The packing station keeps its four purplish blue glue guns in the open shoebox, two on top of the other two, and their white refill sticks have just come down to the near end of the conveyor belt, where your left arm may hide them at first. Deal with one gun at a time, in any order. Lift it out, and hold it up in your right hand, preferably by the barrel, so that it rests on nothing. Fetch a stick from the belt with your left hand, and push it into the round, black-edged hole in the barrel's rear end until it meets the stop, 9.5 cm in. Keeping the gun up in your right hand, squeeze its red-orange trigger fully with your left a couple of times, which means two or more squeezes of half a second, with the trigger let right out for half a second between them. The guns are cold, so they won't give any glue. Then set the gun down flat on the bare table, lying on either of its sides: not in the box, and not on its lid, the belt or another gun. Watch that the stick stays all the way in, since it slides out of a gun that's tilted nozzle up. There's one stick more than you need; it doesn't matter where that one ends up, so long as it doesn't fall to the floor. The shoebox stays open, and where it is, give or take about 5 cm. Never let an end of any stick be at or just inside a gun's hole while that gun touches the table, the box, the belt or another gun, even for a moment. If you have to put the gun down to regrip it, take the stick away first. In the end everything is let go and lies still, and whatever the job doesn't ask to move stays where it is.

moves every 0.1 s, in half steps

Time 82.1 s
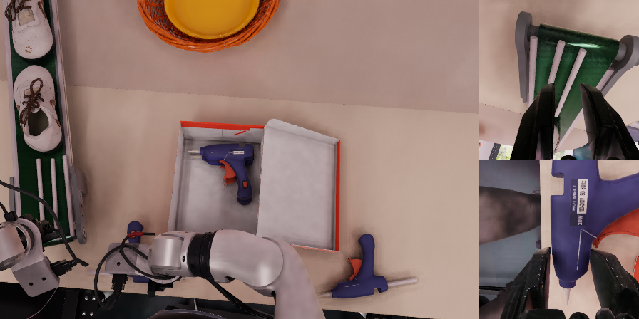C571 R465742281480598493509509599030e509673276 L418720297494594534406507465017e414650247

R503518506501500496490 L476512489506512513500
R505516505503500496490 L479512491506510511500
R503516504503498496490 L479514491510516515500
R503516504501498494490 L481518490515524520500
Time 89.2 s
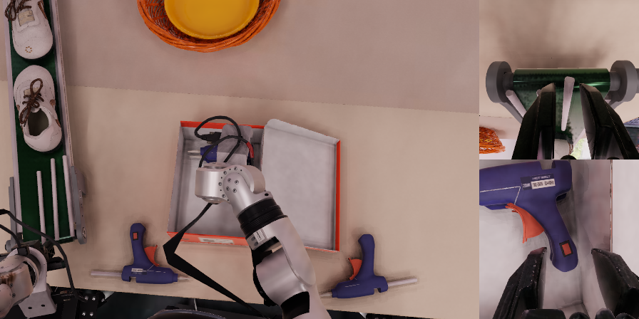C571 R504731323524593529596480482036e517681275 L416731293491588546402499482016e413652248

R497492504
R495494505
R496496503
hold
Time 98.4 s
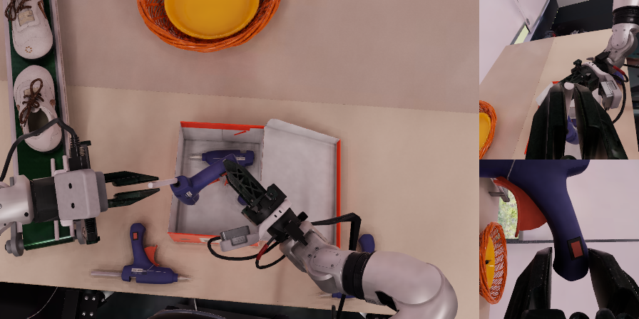C571 R495689316431483571508402484027e556666267 L477655297591533524513532406006e414649247

L498512498
L499510496
L499508494
L501508494
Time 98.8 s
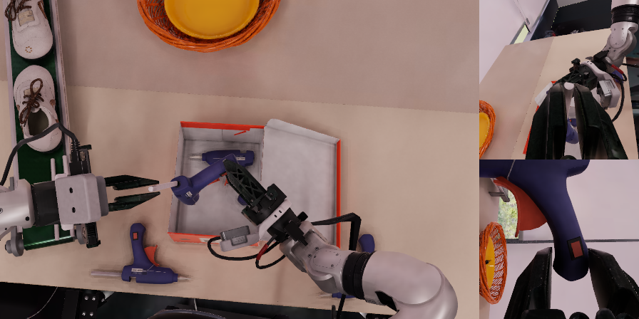C571 R495689316431483571508402484027e556666267 L477656296591533524513532406006e414649246

L501508496
L501508496
L500510498
L500512498
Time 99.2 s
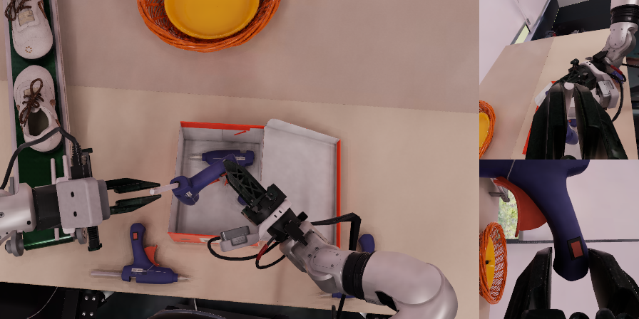C571 R495689316431483571508402484027e556666267 L478656295591533525514532406006e414649245

L500512500
L500510500
L500510500
L500510500
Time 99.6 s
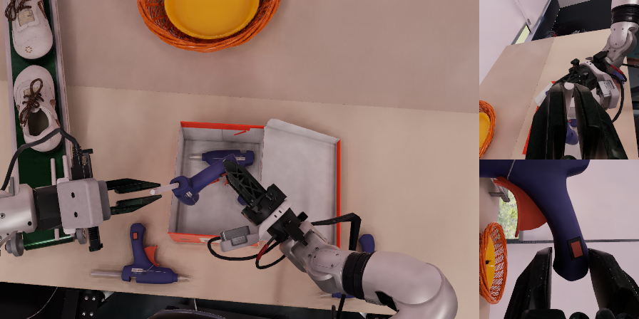C571 R495689316431483571508402484027e556666267 L478656295591533525514532406006e414649245

L500510498
L500506498
L500504498
L500504498
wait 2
L497500510488502498495
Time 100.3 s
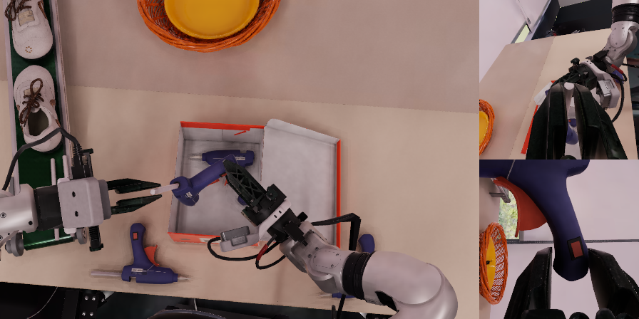C571 R495689316431483571508402484027e556666267 L478657296591533524514531406006e414649246

L493498523477504495495
L489494538469504492495
L486492544469502492495
L486494544471500494495
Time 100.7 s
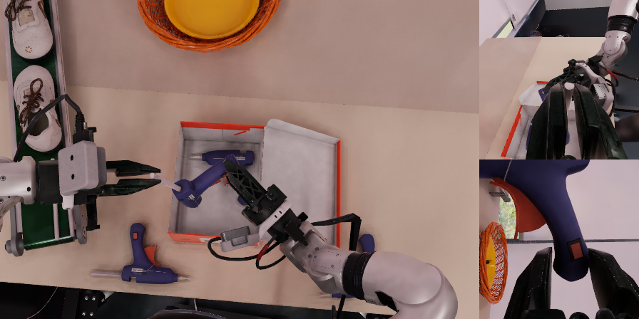C571 R495689316431483571508402484027e556667267 L477657301593533514511511401006e415652255

L485494542475500495495
L488498534486498498495
L491504525494496499495
L494512517
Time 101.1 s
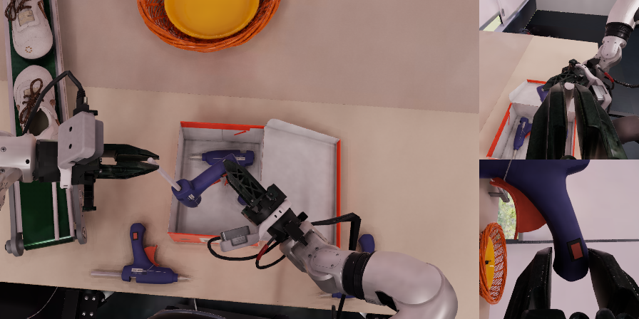C571 R495689316431483571508402484027e556666267 L476658305594532508509498400006e416654261

L498520514
L503532510506496501495
L507540507506498501496
L509544507508498501495
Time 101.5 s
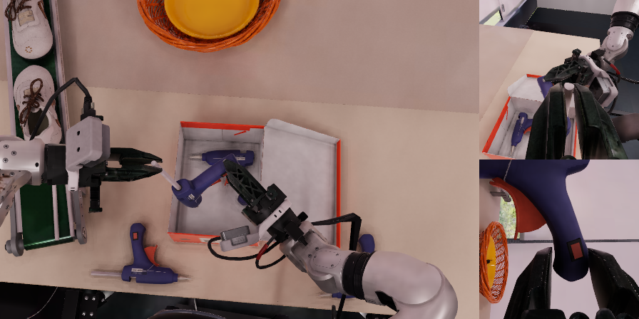C571 R495689316431484571507402484027e556666267 L476666306594532509510497401006e416655261

L509542505508498499495
L507530505508498501495
L507524505508498501495
L505522505506498503495
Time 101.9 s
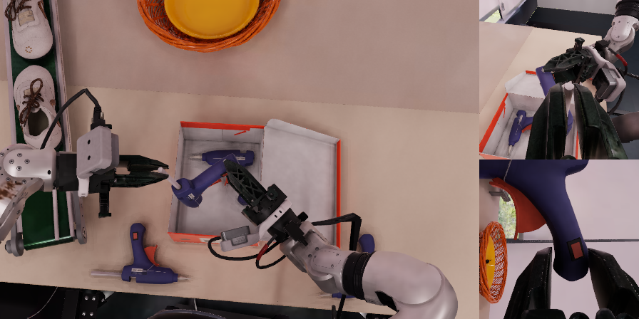C571 R495689316431483571508402484027e556666267 L477672306594532509510497401006e416657261

L505522505506498503495
L505514505506498503495
L503510506506498503495
L503510506506498503495
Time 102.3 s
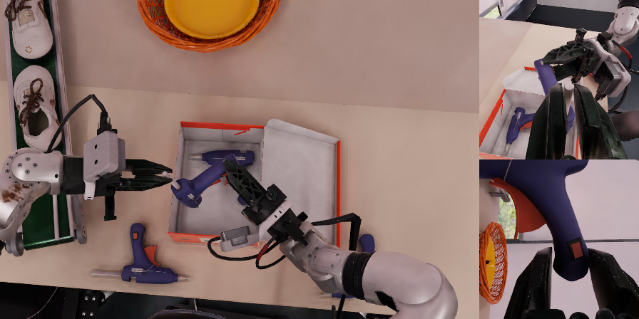C571 R495689316431483571508402484027e556666267 L478676306594533509510497401006e416658261

L503508508506498503495
L503508508506498501495
L501508506506498501495
L501504506506498501495
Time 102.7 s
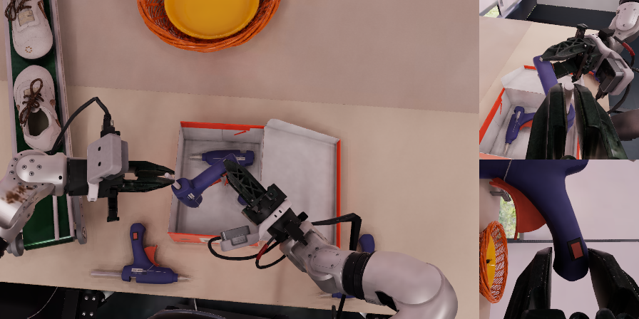C571 R495689317431484571507402484027e556666267 L479678306594533508510497401006e416658262

L501500506506498501495
L501500506506498503495
L501500506504498501495
L501498506504498501495
L499498506504498501495
L499498504
L499498504
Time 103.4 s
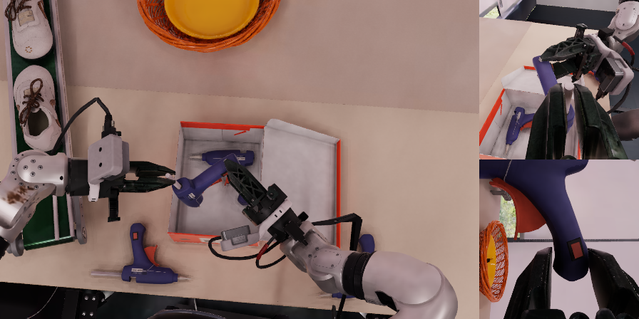C571 R495690317432484571507402484027e556667267 L479678306594533508509498400006e416658262

hold
L499500504
hold
hold
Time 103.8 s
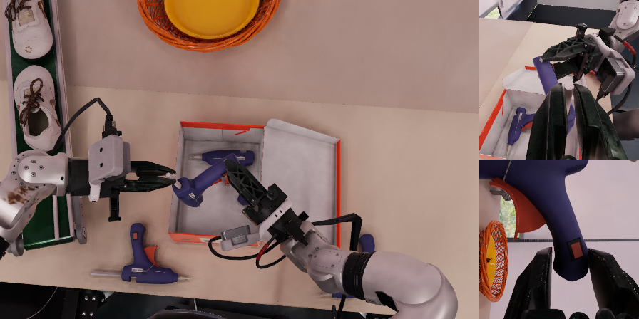C571 R495690317432484571507402484027e556666267 L479678306594533509510499400006e416658262

hold
hold
L500500500500498502520
L500500500500498502520
L500498498500500500514
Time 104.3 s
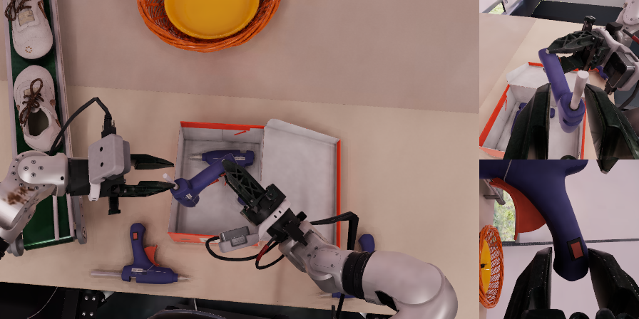C571 R494687316431480570511402483027e556666267 L478679307593535511512500401023e416658262

R505514505497504494490 L501492496
R505512505497502494490 L502492498
R503510504 L502494498
R502508502 L502496498
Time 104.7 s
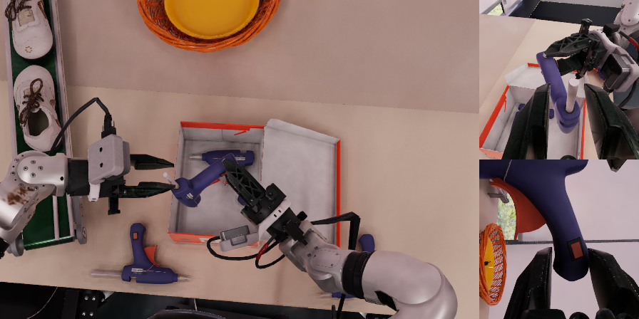C571 R494689316431482570508402484027e556666267 L479679307593535511511500401024e415658261

R502504502 L473486495
L445478493
R510486501486496504490 L451480498511504489500
R520472501471492508490 L474488503519508477500
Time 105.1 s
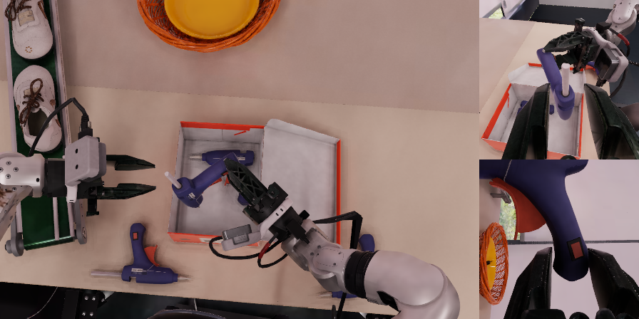C571 R496688317430485570508401487027e557665266 L472676305595531510509502400024e415657259

R526462501459488511490 L497496508526512470500
R520464497454486516490 L506498511528510470500
R520466495452484516490 L516502516530510470540
R524468497454486518490 L521504519528508470540
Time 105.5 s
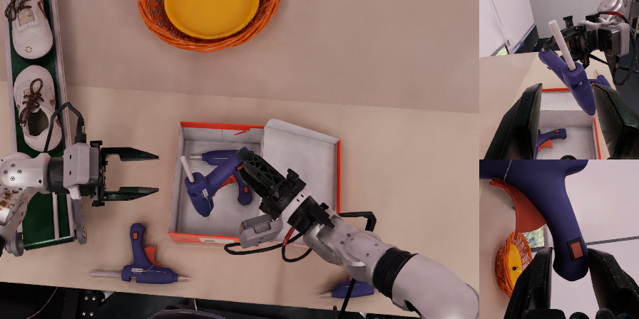C571 R501682317426499567513402513027e562656260 L474676307599511505504517401047e416663263

R526468497456486518490 L531508520528508470535
R526468497456486520490 L535510518529506474515
R528466496456486520490 L546510512529506474505
R530466496456486520490 L552506509529506474500
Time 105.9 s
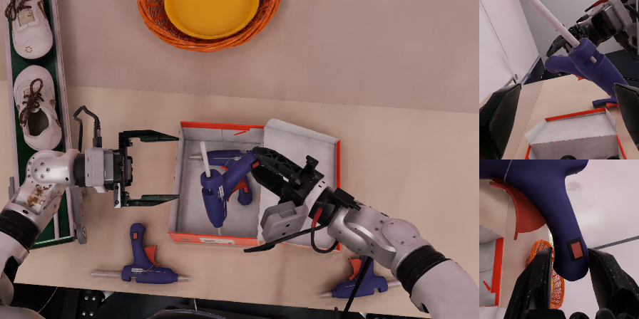C571 R505679315420511559518410540027e564653256 L482677309600492500503531405071e421673270

R530468496458486522490 L559504504531506472500
R531472494458488522490 L563502504531504472500
R533474494461488523490 L566498497531502472500
R534474496462490521490 L565496491527502474500
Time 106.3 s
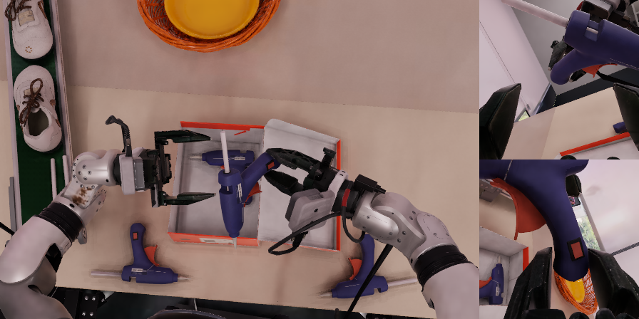C571 R510677313414518548520425564027e564652255 L494678310596474495507545411071e430683275

R524476499476494517490 L545494492520502483500
R520480499478494517490 L539492491518502485500
R520484497480494515490 L537492489516500486500
R522484501480496515490 L541492487516502484500
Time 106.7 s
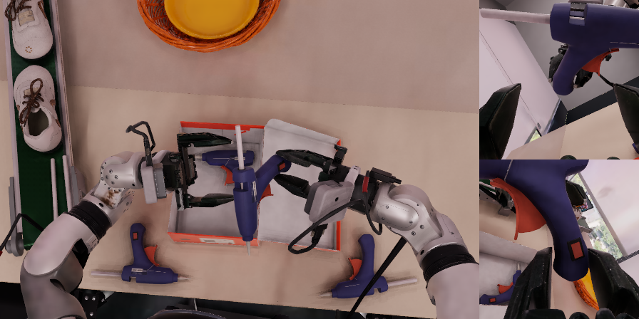C571 R513676312410519540520437575027e564653256 L501676308593464491512553416071e437687278

R518484502485496512490 L533492488515502488500
R516486502485498512490 L527492490515502490500
R514486500487498512490 L523492491513502490500
R516486502487498512490 L521494491513502490500
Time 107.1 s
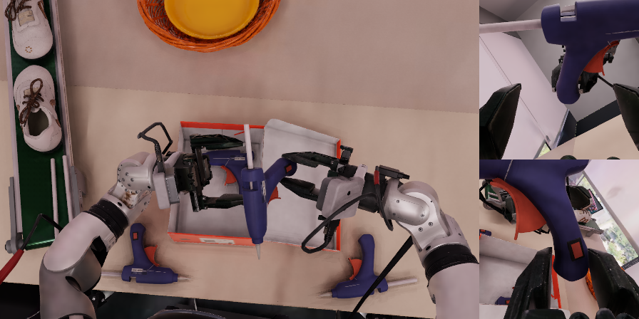C571 R515675311408519534519446582027e564654256 L505675308590457489517557420071e443690279

R517486504489498511490 L519494491511502492500
R517486504489498511490 L519494491511502492500
R514486502491498511490 L521494489511502492500
R511486505495502509490 L517496490509502495500
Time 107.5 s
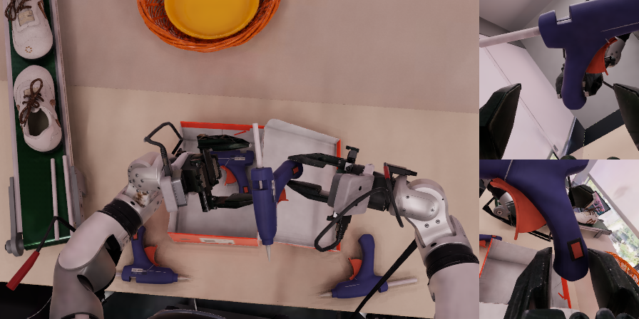C571 R517675310406518530519453586027e564655256 L507674307587453487521560422071e447691280

R507486507499502506490 L511500492506502499500
R505488507 L507500493
R505486507503504504490 L507500493
R505488507503504504490 L507500491
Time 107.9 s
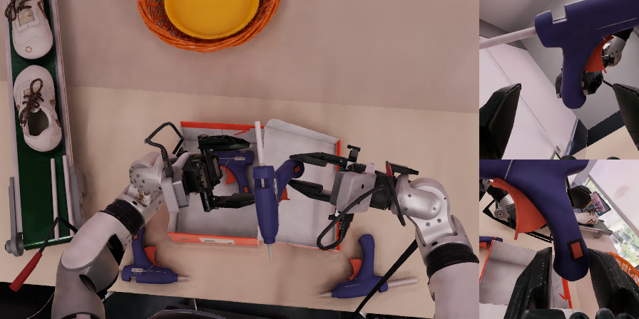C571 R517675310406517530519454587027e564655256 L508674307587453487522561424071e448691280

R503490506 L507500491
R501492504 L507500493
R500496502 L505500495
L504500497
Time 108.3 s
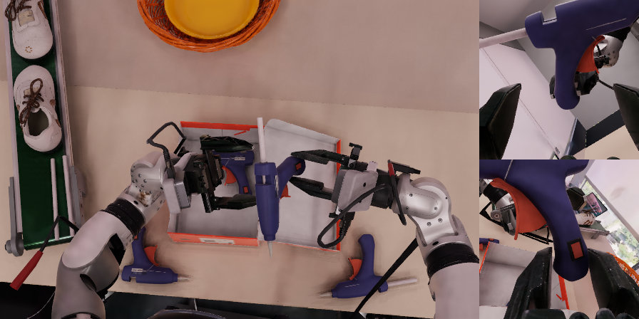C571 R518674311406516531521454586027e564655256 L508674306587453485520562424071e448691280

hold
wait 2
L516490496
L528484494
L535484491498500502500
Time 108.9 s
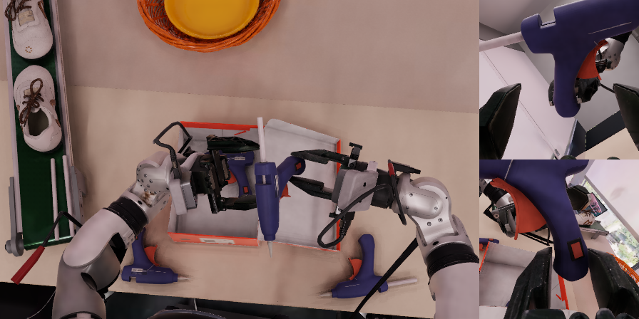C571 R518674311406516531521454586027e564655256 L511672306587453485520562424071e449690281

L529486494
L525490493
L518490496
L512494498
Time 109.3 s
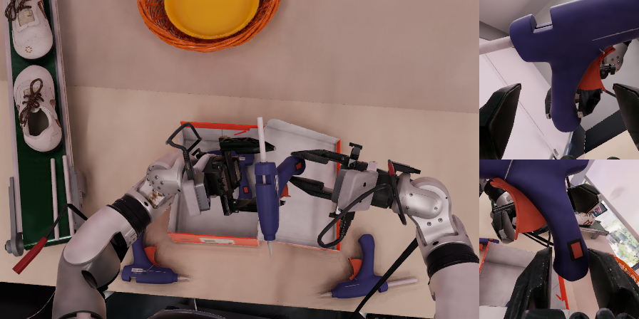C571 R518674311406516531521454586027e564655256 L516670305587454486520561424071e449689281

L512494498500498502500
L512492498
L514492496
L512492498
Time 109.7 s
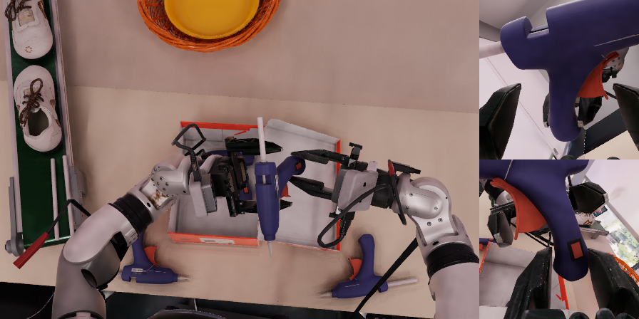C571 R518674311406516531521454586027e564655256 L518669304588455486520562424071e449688282

L508494501498498500460
L504496499498498498460
L500496502498498498460
R500504498 L497496504500498498461
